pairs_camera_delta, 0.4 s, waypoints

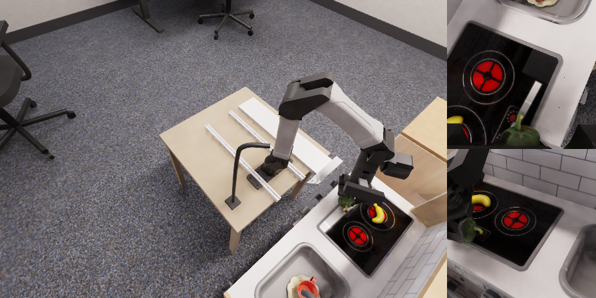R 416 169 750, -12 89 43, -89 -29 34, 42. Camera 743, 0 -56 -83

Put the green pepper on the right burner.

position x=+9 y=+24 z=-52 rotation rx=-0.8 ry=+1.3 rz=-0.8 grip=-42
